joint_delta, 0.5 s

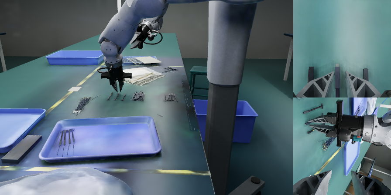R joints 35 -52 -113 -88 -23 -17 -76, 409 -288 213, 41 82 -41, -1 45 89, 22. L joints 4 -98 47 -50 -79 21 -35, 451 -119 18, -1 -34 -94, -100 0 0, 12. Camera 221 1009 398, 8 -94 -34, -100 -8 -1

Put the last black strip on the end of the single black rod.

R500500500500500500500501 L381642406216330646745499
